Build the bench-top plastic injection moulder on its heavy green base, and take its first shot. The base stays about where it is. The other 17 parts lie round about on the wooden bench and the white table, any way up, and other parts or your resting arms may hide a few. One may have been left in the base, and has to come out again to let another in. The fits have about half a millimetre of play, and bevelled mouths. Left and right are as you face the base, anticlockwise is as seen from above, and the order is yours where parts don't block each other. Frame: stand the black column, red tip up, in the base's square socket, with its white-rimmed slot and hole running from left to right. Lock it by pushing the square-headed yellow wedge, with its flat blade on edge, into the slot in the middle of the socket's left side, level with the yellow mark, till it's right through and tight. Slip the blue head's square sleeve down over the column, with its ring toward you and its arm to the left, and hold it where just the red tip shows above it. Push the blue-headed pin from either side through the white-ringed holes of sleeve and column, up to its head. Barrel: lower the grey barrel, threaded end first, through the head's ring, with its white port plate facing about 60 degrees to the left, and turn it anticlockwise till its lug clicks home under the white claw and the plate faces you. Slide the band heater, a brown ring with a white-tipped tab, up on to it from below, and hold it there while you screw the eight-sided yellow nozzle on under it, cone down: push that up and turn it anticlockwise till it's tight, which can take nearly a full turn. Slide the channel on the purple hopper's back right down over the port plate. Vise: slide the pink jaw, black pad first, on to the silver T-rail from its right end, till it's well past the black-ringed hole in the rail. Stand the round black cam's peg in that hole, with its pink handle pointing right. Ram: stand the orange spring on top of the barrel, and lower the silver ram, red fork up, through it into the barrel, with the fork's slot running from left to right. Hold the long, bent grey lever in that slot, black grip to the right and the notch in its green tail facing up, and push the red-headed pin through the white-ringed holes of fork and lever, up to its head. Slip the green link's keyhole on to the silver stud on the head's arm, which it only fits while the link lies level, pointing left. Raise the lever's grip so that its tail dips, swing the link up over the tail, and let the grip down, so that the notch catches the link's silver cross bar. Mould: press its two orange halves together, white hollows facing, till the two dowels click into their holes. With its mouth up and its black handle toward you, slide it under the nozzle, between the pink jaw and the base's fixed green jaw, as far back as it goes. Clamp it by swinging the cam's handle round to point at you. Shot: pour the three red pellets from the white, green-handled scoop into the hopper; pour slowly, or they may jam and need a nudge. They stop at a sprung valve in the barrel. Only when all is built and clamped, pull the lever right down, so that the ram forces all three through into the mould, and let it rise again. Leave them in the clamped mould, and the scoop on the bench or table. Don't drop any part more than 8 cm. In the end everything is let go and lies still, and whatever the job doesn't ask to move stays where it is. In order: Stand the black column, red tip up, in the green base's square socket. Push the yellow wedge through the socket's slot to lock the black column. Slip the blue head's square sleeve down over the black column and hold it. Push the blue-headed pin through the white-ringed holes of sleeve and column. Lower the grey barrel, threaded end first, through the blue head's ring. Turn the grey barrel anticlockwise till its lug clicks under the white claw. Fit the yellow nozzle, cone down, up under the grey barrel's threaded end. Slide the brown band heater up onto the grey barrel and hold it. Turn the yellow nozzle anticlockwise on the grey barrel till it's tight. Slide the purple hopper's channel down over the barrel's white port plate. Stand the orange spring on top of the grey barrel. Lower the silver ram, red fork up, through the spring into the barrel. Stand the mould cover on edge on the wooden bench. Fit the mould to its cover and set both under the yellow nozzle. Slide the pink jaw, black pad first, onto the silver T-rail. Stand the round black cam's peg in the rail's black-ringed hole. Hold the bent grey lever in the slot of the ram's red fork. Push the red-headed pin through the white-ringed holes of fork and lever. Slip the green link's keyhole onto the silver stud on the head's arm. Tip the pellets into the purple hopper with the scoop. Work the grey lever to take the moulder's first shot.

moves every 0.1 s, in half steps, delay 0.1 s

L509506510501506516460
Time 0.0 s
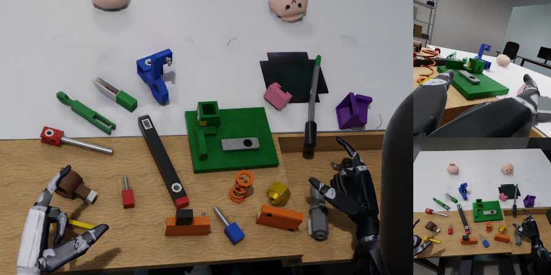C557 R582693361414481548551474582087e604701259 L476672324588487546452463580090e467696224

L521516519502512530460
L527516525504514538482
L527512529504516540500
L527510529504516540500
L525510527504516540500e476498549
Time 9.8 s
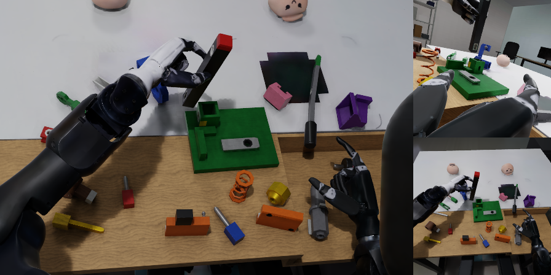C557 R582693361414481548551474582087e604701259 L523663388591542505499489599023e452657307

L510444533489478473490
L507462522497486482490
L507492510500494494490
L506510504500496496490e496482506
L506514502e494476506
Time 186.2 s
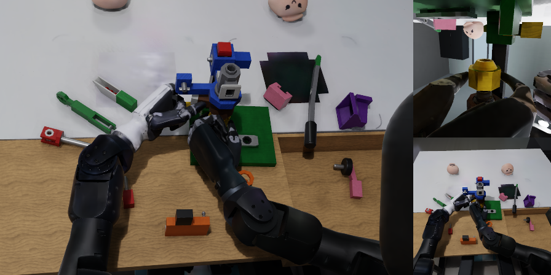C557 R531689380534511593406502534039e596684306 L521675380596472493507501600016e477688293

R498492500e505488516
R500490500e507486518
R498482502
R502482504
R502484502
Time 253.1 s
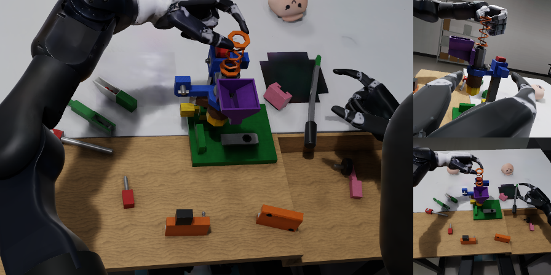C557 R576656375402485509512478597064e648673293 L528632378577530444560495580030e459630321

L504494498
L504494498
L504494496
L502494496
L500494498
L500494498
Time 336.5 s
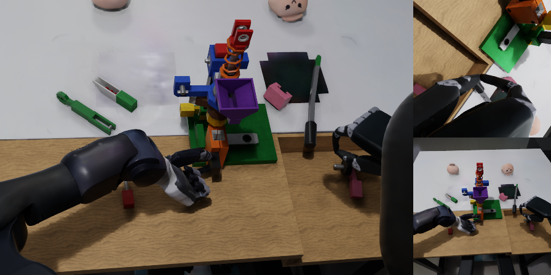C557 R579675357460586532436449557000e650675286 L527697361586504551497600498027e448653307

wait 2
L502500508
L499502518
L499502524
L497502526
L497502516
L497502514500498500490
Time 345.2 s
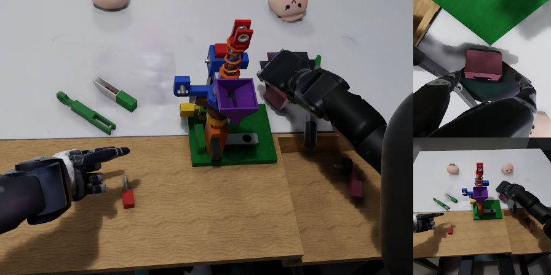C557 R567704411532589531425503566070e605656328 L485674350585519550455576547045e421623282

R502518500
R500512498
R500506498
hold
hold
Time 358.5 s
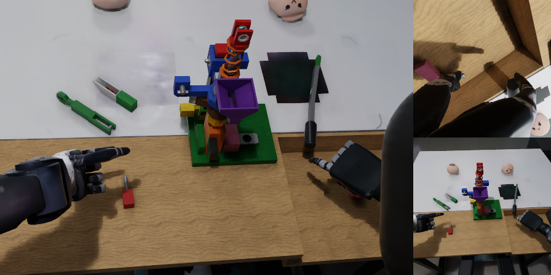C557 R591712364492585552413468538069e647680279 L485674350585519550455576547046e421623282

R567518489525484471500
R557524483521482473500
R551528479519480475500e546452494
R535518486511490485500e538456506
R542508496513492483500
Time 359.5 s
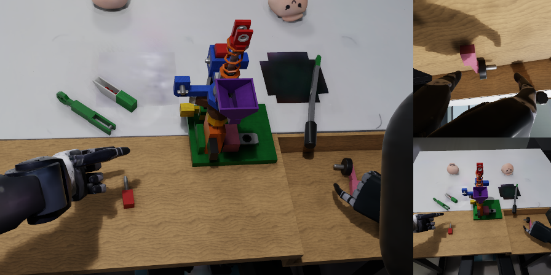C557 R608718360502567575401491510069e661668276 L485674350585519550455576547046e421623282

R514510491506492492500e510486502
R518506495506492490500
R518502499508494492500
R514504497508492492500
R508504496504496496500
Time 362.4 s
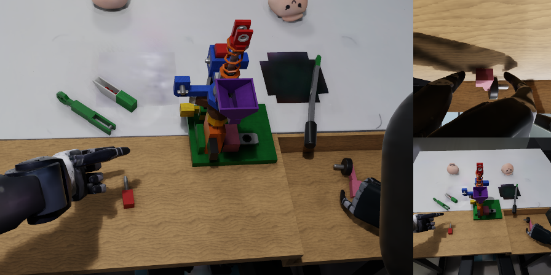C557 R613729364502561580400500502039e657671280 L485674350585519550455576547046e421623282

R500500500500500500474
R500500500500500500484
R500500500500500500484
R500500500500500500484
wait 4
R500472500498502502490
R498444500
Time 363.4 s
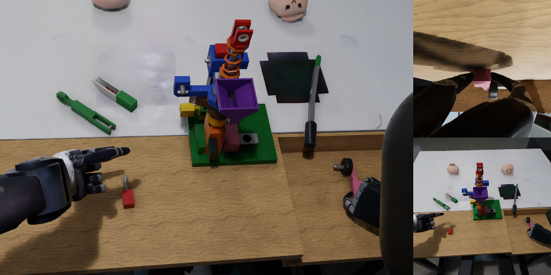C557 R613729364501561579400500502021e657670280 L485674350585519550455576547046e421623282

R488434499489506515490
R488442499483510527490
R480454497478510531490
R478460495478512531490
R476462495478512531490
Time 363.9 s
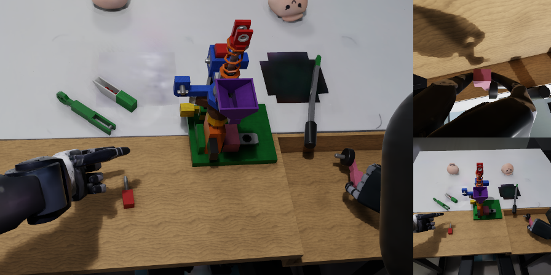C557 R608718363494569573402483508021e660667279 L485674350585519550455576547046e421623282

R474462495478510531490e511478511
R474464495478510531490e513474515
R482460501481512529490
R484450509483514529490
R478460501478512531490
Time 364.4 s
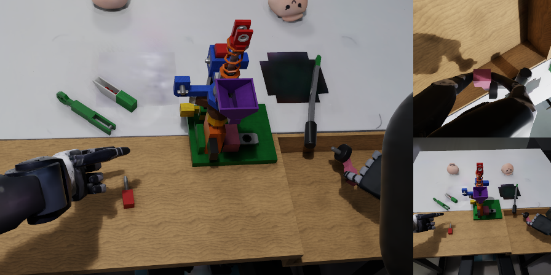C557 R601709362480578559411460523021e662664281 L485674350585519550455576547046e421623282

R476464497476510531490e507484510
R476468495476510531490e507482510
R480464501479512527490
R482460505479514529490
R478464501476512531490
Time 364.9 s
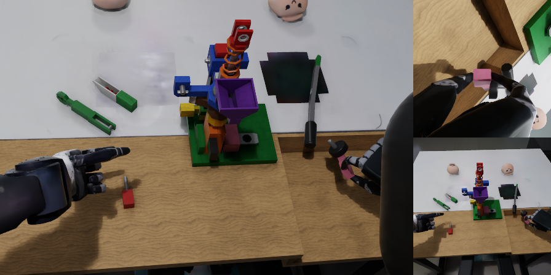C557 R595700361462581545430443544021e663662282 L485674350585519550455576547046e421623282

R478470499477512529490
R478474499475512529490
R476474499474512531490e496502504
R478476501475512529490e496504506
R480478501475512529490
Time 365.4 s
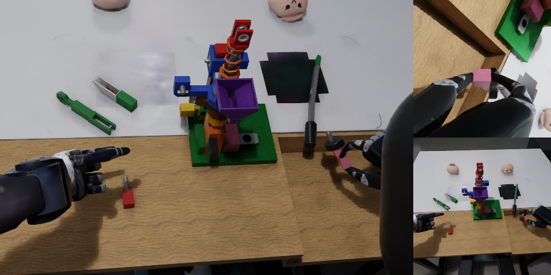C557 R591693362448578535450439561021e662662282 L485674350585519550455576547046e421623282

R478478503475512529490
R478480501475512529490
R478484501473512529490
R480484501473512529490
R480488501473512529490
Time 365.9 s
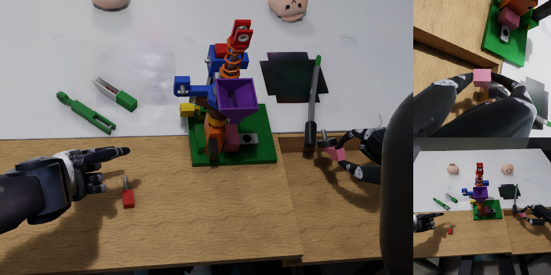C557 R586688363432569524474447581021e660665283 L485674350585519550455576547046e421623282

R480488503473514529490
R480492503471514527490
R480492503471512527490
R480492505473512527490
R482494507473512527490e489504513
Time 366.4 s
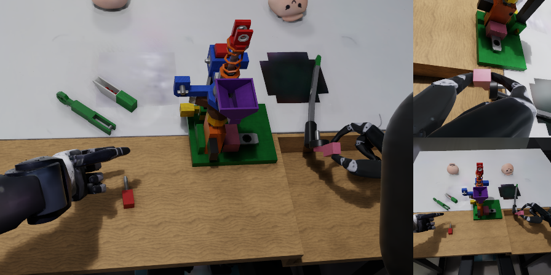C557 R584686365421558519496465594021e656669284 L485674350585519550455576547046e421623282

R480494507471512529490e493498518
R487490511473514525490
R489488515475516525490
R491490516475514523490
R497486520475514521490e510460539
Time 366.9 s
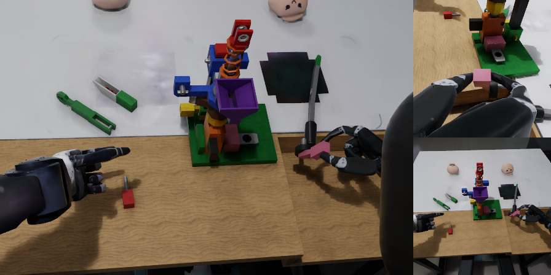C557 R579687366410541515514493599021e655668288 L485674350585519550455576547046e421623282

R495486522475514521490e506464536
R497486522475514521490
R495484524475516523490
R491492520473516523490e495484526
R491494518473514523490
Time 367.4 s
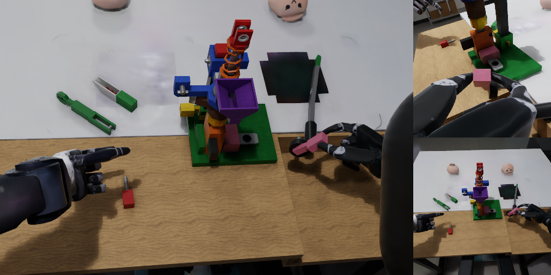C557 R578685369406529519525518595021e656663294 L485674350585519550455576547046e421623282

R491490520473514523490
R491492520473516523490
R487496515471514523490e493482526
R487496515471514523490e495478528
R491490522473514521490
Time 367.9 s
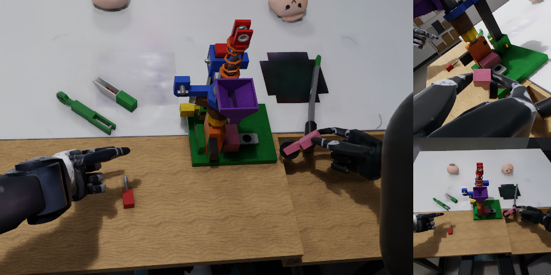C557 R575687372404516525530552580021e653661299 L485674350585519550455576547046e421623282

R493488524475516523490
R489494519473516523490
R483502513471514525490e491480526
R481500513471514525490e493472530
R489490521473514521490
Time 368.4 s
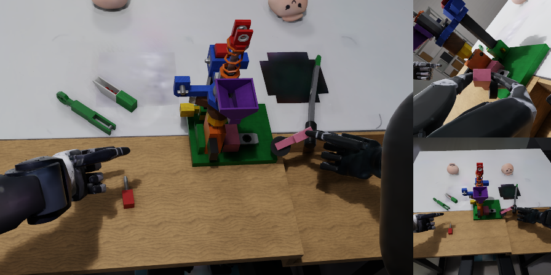C557 R572689375406506535527576559021e651659304 L485674350585519550455576547046e421623282

R489482525475516523490
R485494519471516523490
R479500515471514525490e487482525
R477500515471514525490e487480527
R481494521473516523490
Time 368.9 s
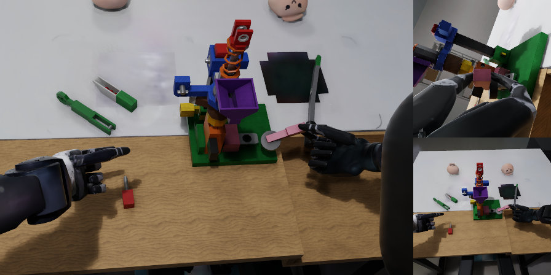C557 R569689378411500546517593533021e648657309 L485674350585519550455576547046e421623282

R479494523473516523490
R473506515471516523490
R471510511475514521490
R476506509481510515490e481504513
R484508505487506511490e486500509
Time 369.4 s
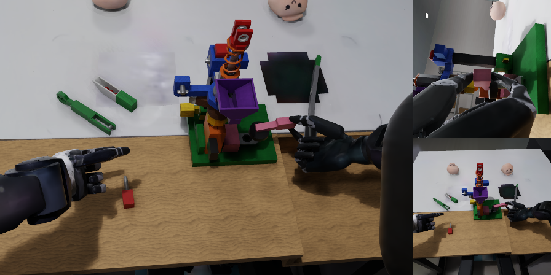C557 R566690382418497557504599511021e643657312 L485674350585519550455576547046e421623282

R490506507492504508490
R492508508494504508490
R490508503494504508490
R488510501492504508490
R492508502494504508490
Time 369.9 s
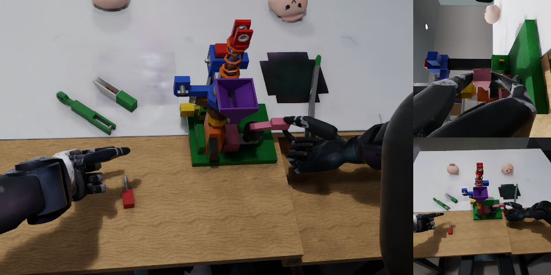C557 R563693383420498561499600502021e640658314 L485674350585519550455576547046e421623282

R494504502496502506490
hold
R498496502
R500496502
R500496502
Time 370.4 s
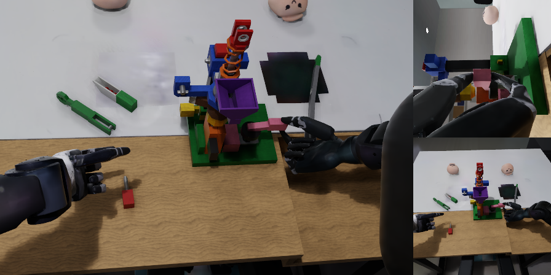C557 R563694383421498562498600500021e639659314 L485674350585519550455576547046e421623282

hold
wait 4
R500502498500500496490
R502506496500500494490
R502508498
R502510500
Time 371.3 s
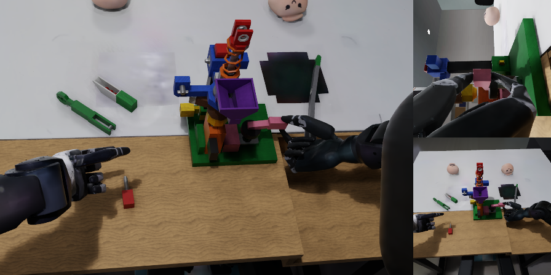C557 R563694384422498562497600500021e639659314 L485674350585519550455576547046e421623282

R502514502
R502516502
R500514498
R494508494
R500506498
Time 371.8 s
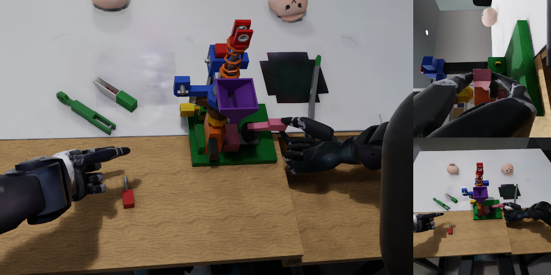C557 R563696384422499562498600499021e639660314 L485674350585519550455576547046e421623282

R506504500
R504504502e498510496
R500504500e494510496
R498514498
R498520496
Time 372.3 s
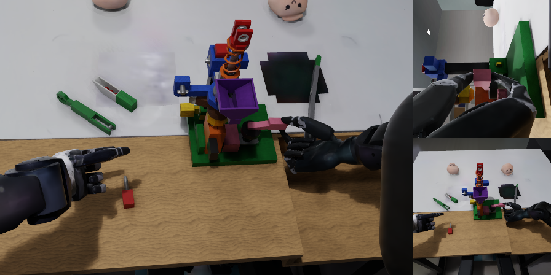C557 R563696384422497562497600500021e638661313 L485674350585519550455576547046e421623282

R500516498
R500510498
R500506500
R500504500
hold
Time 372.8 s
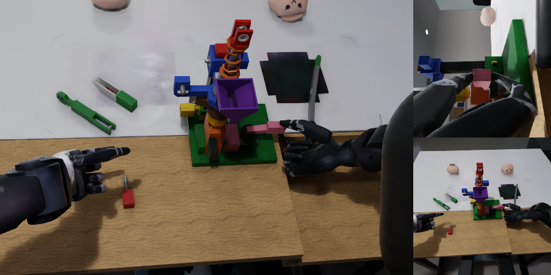C557 R563698384422498562498600499021e638662313 L485674350585519550455576547046e421623282

hold
hold
hold
hold
R500506500
R500512500
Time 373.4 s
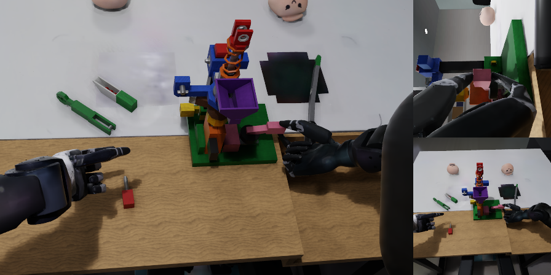C557 R563698384422499562498600500021e638662313 L485674350585519550455576547047e421623282

R500516500
R500514500
R500508500
hold
hold
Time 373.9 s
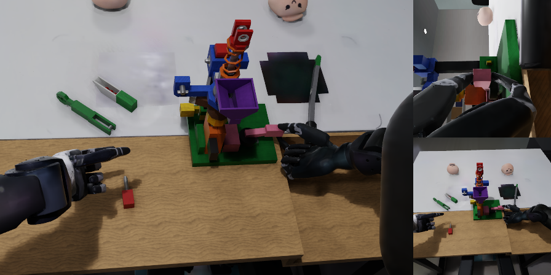C557 R563701384422499562499600500021e637663313 L485674350585519550455576547047e421623282

hold
R501500486498502496506
R499500474496502494500
R496500464496502494500
R492502458494500496500
R488504455494498498500
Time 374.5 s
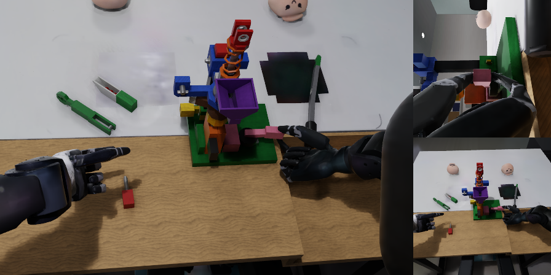C557 R563700381424501565501600499021e638663312 L485674350585519550455576547047e421623282

R486508455
R480508457496498498500
R476508455
R470508456496498500500
R466508456
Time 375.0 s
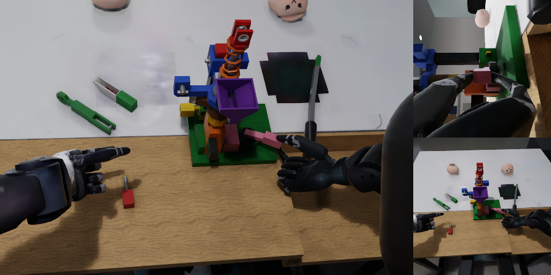C557 R561700376427503568503600499021e639665309 L485674350585519550455576547047e421623282

R460508456494496502500
R454508458494494502500
R456508462496492502500
R452508464496490504500
R448508461494488504500
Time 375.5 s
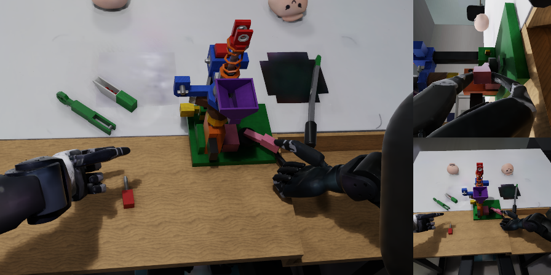C557 R560700373430503572505600500021e638667308 L485674350585519550455576547047e421623282

R448508463494488504500
R448506463494488504500
R448506465496488504500
R451506470496490504500
R453506472496492504500
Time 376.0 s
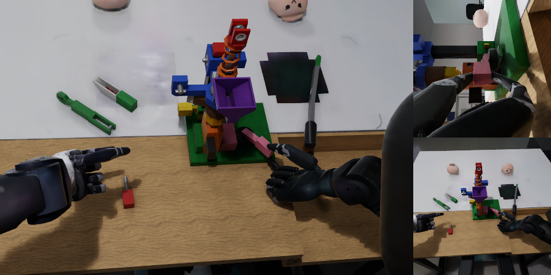C557 R556700371430504571504600499021e636669308 L485674350585519550455576547047e421623282

R457506476496492502500
R463506480496494502500
R471504485496494502500
R479504487498494500500
R485504489
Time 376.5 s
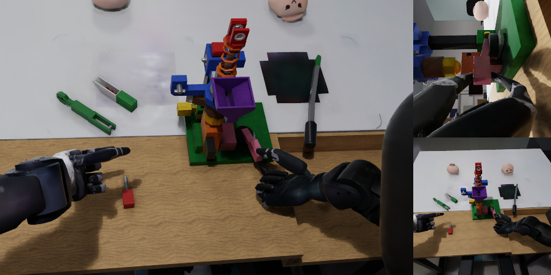C557 R551701368428503569502600498021e633670309 L485674350585519550455576547047e421623282

R487504489
R487504489
R489502489
R490502492
R496504494
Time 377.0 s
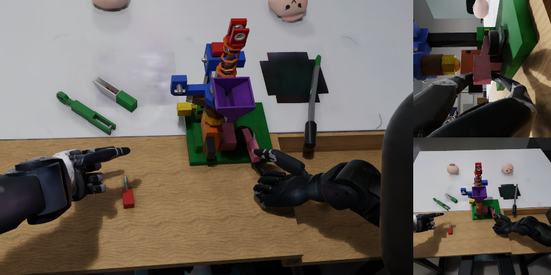C557 R549701368427503568503600498021e633670309 L485674350585519550455576547047e421623282

R498504494
R500502496
R500502498
R498502496498500500490
R496502492
R495502490
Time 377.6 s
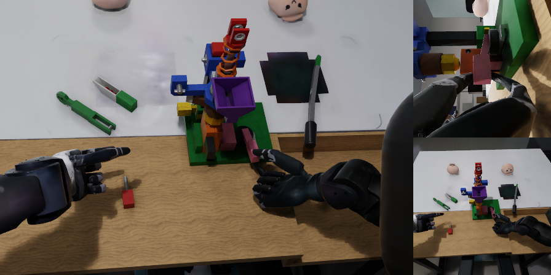C557 R549701368427504568503600498021e632670309 L485674350585519550455576547047e421623282

R493500488
R491502486
R491502484
R491502484
R491500484
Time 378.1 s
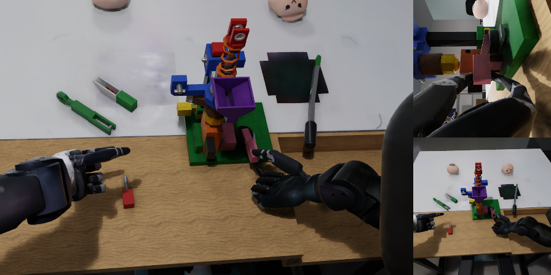C557 R549701368428504569504600498021e632671309 L485674350585519550455576547047e421623282

R493500484
R493502484
R493502484
R493500484
R493500484
R493500484
R493502484
R493502484
R493500484
R493500484
R493500484
R491502484
R491502484
R489500483
R487500483
R487500485
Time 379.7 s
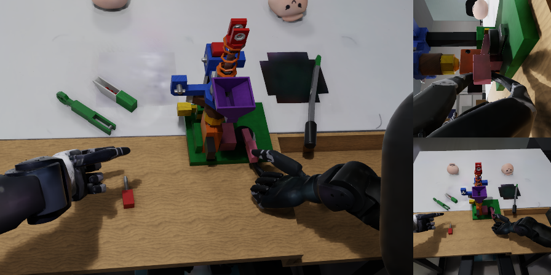C557 R548701367429504570504600498021e631671309 L485674350585519550455576547047e421623282

R487502485
R487502485
R487500485
R489500485
R489502485
R489500485
R489500485
R489500485
R489500485
R489500485
R489500485
R489500485
R489500485
R489500485
R492500492498498502525
R496500496500498500525
R496498496500498502514
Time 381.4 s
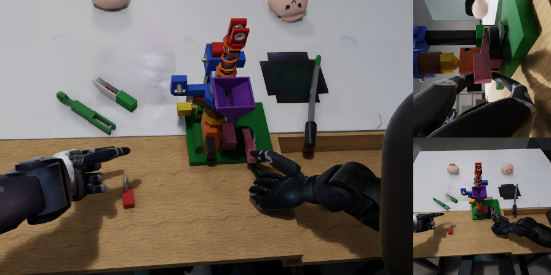C557 R546701365427505568504600497028e631671309 L485674350585519550455576547047e421623282

R511494517502506500505
R513492519502508500500
R515492519504508500500
R515492519504506500500
R515494521504506500500
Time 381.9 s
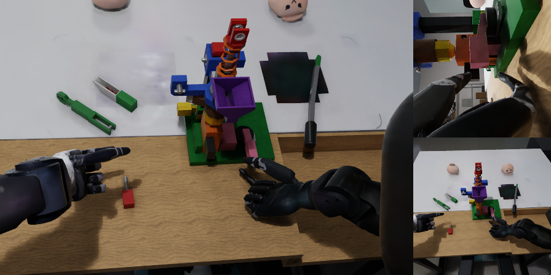C557 R544702363425505566504600496035e630672309 L485674350585519550455576547047e421623282

R511494515
R508496508
R506498506
R502498504
hold
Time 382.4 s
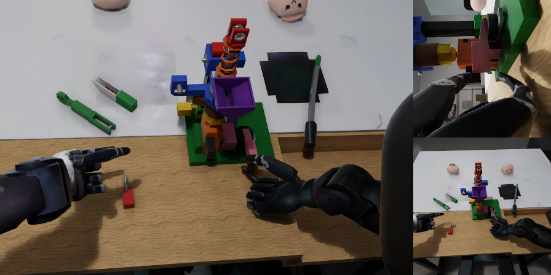C557 R545701364426505567504600496035e630672309 L485674350585519550455576547047e421623282

hold
R517490485
R534480468
R548474460504498496500
R554478461508496492500
R545484480521492485500
R532490496529490479500
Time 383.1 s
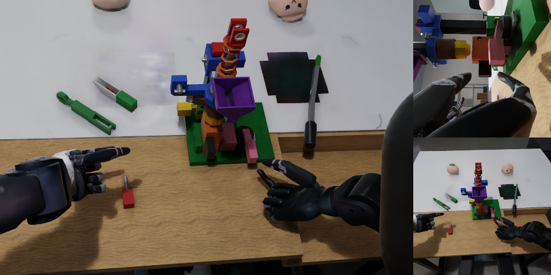C557 R553695359425501566505600504035e639669306 L485674350585519550455576547047e421623282

R520492503531486478500e516494493
R516490505531486478500e512496493
R514492503529486479500
R512496501527486477500
R514492505529486477500
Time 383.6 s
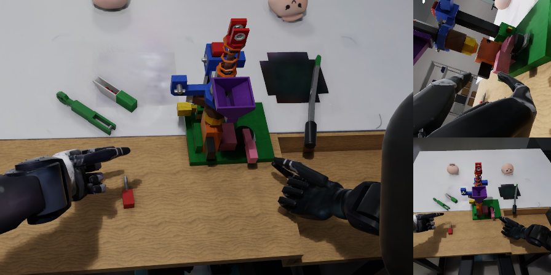C557 R557693360419499559520594529035e643667305 L485674350585519550455576547047e421623282

R514488507531484478500
R514490509531484478500e512494493
R514492509531484478500e512496491
R514498507529486479500
R514506503527486477500
